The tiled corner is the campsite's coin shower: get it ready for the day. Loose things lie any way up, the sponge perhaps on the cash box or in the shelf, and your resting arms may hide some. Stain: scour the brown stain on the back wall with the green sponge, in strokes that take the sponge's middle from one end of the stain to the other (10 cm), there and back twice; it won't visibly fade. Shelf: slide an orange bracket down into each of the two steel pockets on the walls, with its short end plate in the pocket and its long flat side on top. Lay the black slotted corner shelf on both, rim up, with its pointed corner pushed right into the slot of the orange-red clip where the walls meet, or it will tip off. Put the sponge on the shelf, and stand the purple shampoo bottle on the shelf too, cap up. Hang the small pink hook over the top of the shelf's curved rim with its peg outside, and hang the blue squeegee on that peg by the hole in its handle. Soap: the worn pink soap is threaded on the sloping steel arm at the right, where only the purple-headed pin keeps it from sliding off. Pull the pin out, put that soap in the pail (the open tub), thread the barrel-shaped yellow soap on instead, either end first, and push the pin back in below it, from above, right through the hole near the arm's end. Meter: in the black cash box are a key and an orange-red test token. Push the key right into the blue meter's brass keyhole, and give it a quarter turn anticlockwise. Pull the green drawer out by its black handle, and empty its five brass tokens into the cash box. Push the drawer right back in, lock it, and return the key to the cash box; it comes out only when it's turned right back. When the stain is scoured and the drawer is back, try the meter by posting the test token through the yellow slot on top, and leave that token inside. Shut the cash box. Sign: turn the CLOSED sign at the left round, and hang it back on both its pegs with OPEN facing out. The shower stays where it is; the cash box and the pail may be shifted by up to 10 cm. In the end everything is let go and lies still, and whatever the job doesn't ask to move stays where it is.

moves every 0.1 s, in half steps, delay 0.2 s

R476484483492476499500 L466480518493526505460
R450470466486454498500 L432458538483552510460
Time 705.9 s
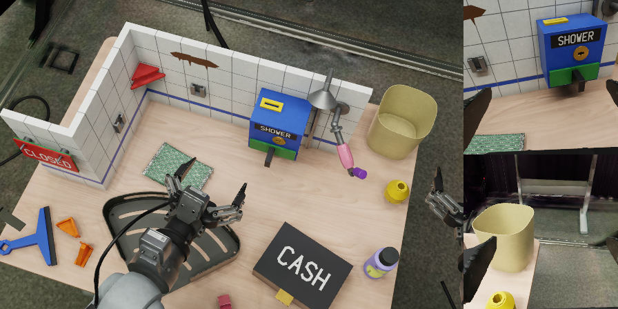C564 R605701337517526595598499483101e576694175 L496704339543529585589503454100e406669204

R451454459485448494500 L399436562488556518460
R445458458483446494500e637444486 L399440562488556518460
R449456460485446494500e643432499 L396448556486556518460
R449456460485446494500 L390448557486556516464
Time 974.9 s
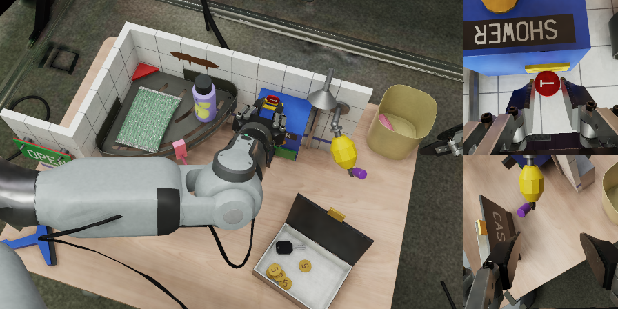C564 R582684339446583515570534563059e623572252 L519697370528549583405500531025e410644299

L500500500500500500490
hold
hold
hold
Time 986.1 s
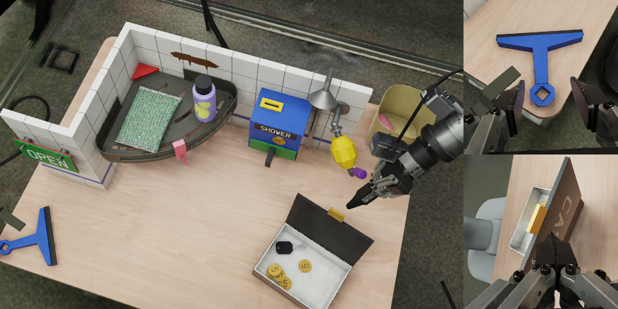C564 R550706318437571468511549586000e613598274 L384736309567571520529500404043e377622247

R489516493 L505498507
R476530487 L505498507
R467534478 L505496507
R465526472 L503498506
R463512462
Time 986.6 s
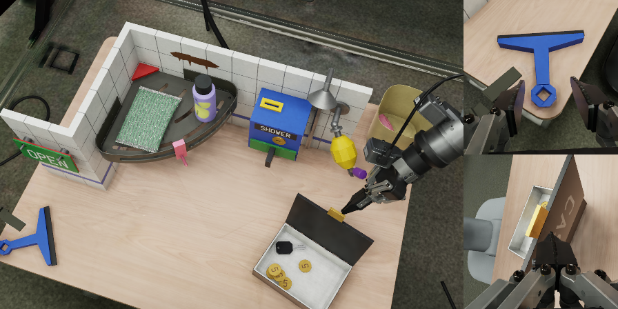C564 R548709316438571467511550586000e613599274 L385736310568571521529500404043e377622247

R462504452e526496481
R460506446e528502479
R455514443
R457526441
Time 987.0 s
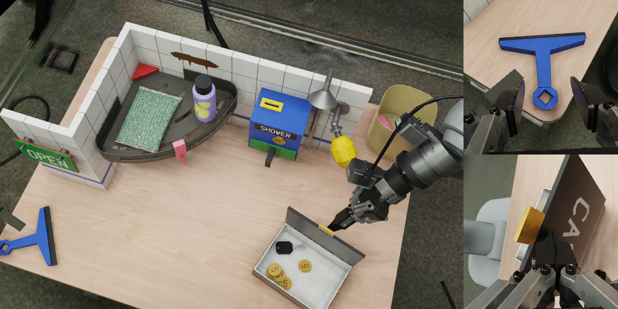C564 R541712308438571467512550586000e615599272 L385736310568571521529500404043e377622247

R461536444
R468548451
R473554455
R480558466e506548501
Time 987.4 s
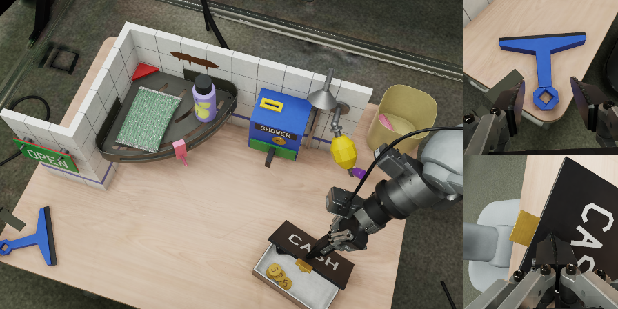C564 R532718297437571467511549586000e618601271 L385736310568571521529500404043e377622247

R483558474e504552502
R486550487
R491544495
R496534500
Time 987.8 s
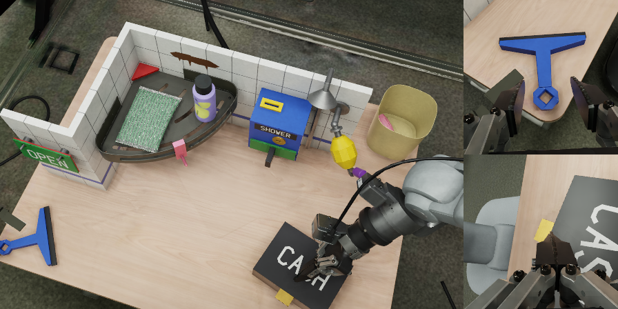C564 R528729289437570466511550586000e618609271 L385736310568571521529500404043e377622247

R498528502
R501518506
R502510504
R503504506
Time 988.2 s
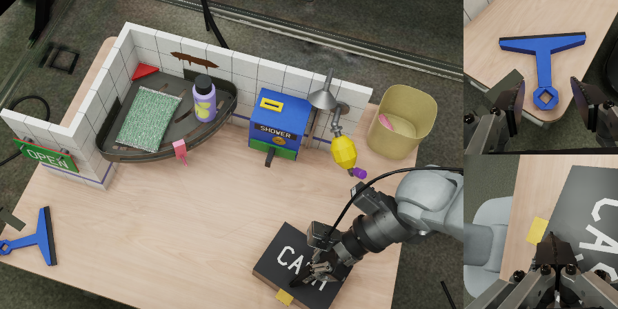C564 R527734288437570467511550586000e617613272 L385736310568571521529500404043e377622247

R503504506
R503504506
R503504506
R503504506
R500504504
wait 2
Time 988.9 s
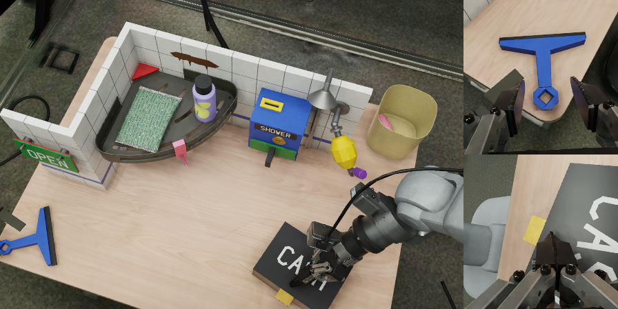C564 R527735289437571467511550586000e617614272 L385736310568571521529500404043e377622247

R500504502
R500506502
R502508502
R500500500
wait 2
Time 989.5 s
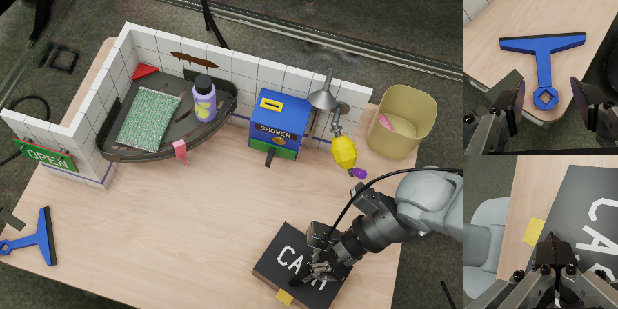C564 R527735289437570467511550586000e617614272 L385736310568571521529500404043e377622247

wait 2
L517514508
L530524517
L532520516e504538479
L528518513e505544471
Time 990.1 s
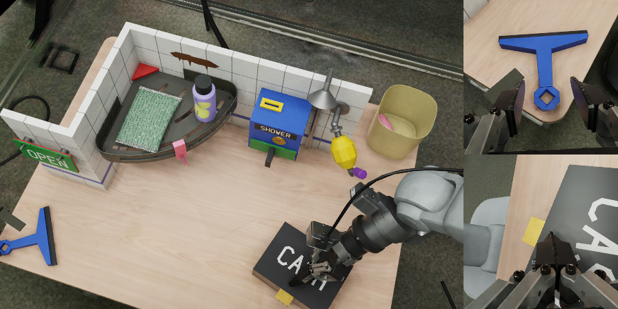C564 R527735289437571467511549586000e617614272 L386738311567571521529500404043e377623246

L526514517
L524510517
L517510508
L515510504e506530485
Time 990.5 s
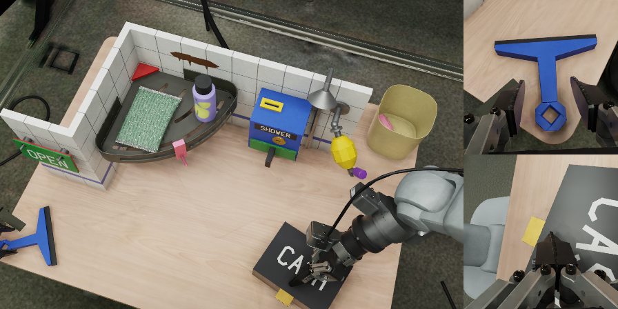C564 R527735289437571467511549586000e617614272 L391742313567571521529500404043e377629243

L513510505e506534481
L516506512
L513506511
L513508505
